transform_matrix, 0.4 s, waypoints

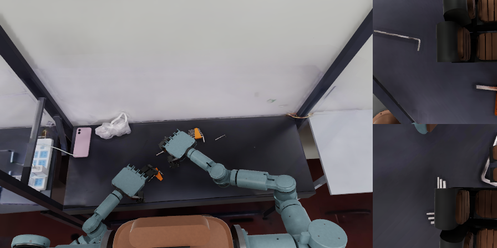R 435 0 48, -20 -16 -97, -92 -31 25, 78, tips -75 -64 115, -95 -154 119, -72 -167 115, -14 -82 62, 6 -92 54. L 301 140 31, -18 5 -98, 95 -25 -19, 117, tips -80 58 118, -105 188 105, -81 201 100, -12 82 61, 8 92 53. Camera -28 -20 1284, 45 -3 -89, -5 -100 1
right matrix: 0.340 -0.918 -0.204 0.435 -0.937 -0.311 -0.158 0.000 0.082 0.245 -0.966 0.048; gripper: 0.078; thumb: -0.075 -0.064 0.115; index: -0.095 -0.154 0.119; middle: -0.072 -0.167 0.115; ring: -0.014 -0.082 0.062; little: 0.006 -0.092 0.054
left matrix: 0.255 0.950 -0.181 0.301 0.967 -0.251 0.046 0.140 -0.002 -0.186 -0.983 0.031; gripper: 0.117; thumb: -0.080 0.058 0.118; index: -0.105 0.188 0.105; middle: -0.081 0.201 0.100; ring: -0.012 0.082 0.061; little: 0.008 0.092 0.053

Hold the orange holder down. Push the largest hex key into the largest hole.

right matrix: 0.335 -0.919 -0.207 0.436 -0.939 -0.309 -0.150 0.002 0.074 0.245 -0.967 0.046; gripper: 0.077
left matrix: 0.255 0.950 -0.181 0.301 0.967 -0.250 0.046 0.140 -0.002 -0.186 -0.982 0.031; thumb: -0.079 0.058 0.118; middle: -0.082 0.202 0.100
